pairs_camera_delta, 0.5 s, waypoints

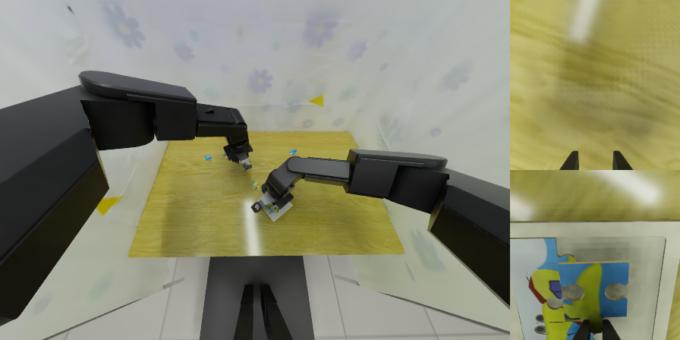R 75 119 570, -1 50 86, -61 -69 39, 6. L -68 -41 640, -1 50 87, -90 38 -23, 18. Base. Camera 596, 1 -49 -87

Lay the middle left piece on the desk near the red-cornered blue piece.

R: position x=+60 y=-139 z=+79 rotation rx=+0.1 ry=+11.1 rz=+19.7 grip=-3 | L: position x=+0 y=+0 z=+0 rotation rx=-0.1 ry=+0.1 rz=+0.1 grip=+1
